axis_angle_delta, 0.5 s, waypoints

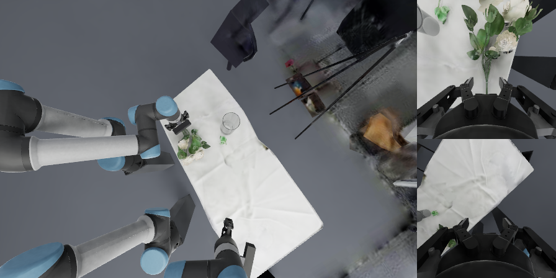R 331 -260 342, 1 -2 -100, -69 -73 1, 85. L 364 283 138, -1 -1 -100, -99 -16 1, 64. Camera 409 8 1012, 7 14 -99, 88 -47 0

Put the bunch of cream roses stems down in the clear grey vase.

right position: 0.0 0.0 0.0
left position: 0.4 -1.5 -9.4; rotation: 0.67 -0.47 -0.57 0.8; gripper: 6.4
